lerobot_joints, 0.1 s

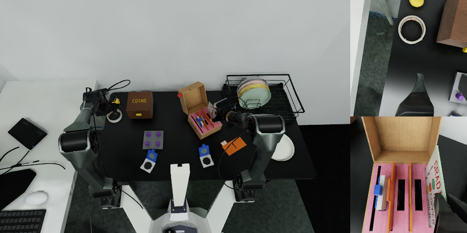R joints 0 107 -43 -57 -21 34, 407 -243 134, 62 29 -72, 43 -90 1, 3. L joints 6 101 -70 -2 48 -5, 388 333 213, 26 0 -97, 16 -99 4, 51. Camera -167 10 1078, 51 -2 -86, -5 -100 -1
{"right_j1.pos": -0.3, "right_j2.pos": 107.3, "right_j3.pos": -42.7, "right_j4.pos": -56.8, "right_j5.pos": -21.1, "right_j6.pos": 34.4, "right_grip.pos": 3, "left_j1.pos": 6.3, "left_j2.pos": 101.2, "left_j3.pos": -70.3, "left_j4.pos": -2.0, "left_j5.pos": 48.0, "left_j6.pos": -5.0, "left_grip.pos": 51}

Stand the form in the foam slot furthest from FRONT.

{"right_j1.pos": -0.2, "right_j2.pos": 109.3, "right_j3.pos": -42.0, "right_j4.pos": -50.1, "right_j5.pos": -23.3, "right_j6.pos": 27.8, "right_grip.pos": 0, "left_j1.pos": 6.3, "left_j2.pos": 101.2, "left_j3.pos": -70.3, "left_j4.pos": -2.0, "left_j5.pos": 48.0, "left_j6.pos": -5.0, "left_grip.pos": 50}
